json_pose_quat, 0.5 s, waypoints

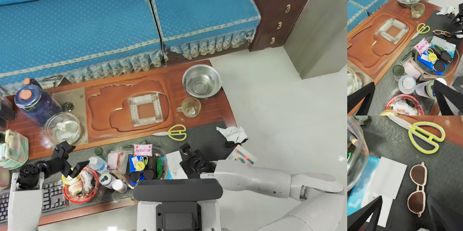R 392 -50 88, 46 33 -83, 58 -81 0, 70. L 356 399 320, 52 -52 -67, -70 -71 0, 90. Camera 80 1 1307, 41 1 -91, -2 -100 -2
{"right": {"position": [0.392, -0.050, 0.088], "rotation": [0.092, -0.910, -0.291, -0.281], "gripper": 0.070}, "left": {"position": [0.356, 0.399, 0.320], "rotation": [0.155, 0.846, -0.348, 0.374], "gripper": 0.090}}

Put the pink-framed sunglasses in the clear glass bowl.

{"right": {"position": [0.397, -0.074, 0.068], "rotation": [0.079, -0.922, -0.249, -0.285], "gripper": 0.071}, "left": {"rotation": [0.155, 0.846, -0.348, 0.373], "gripper": 0.089}}
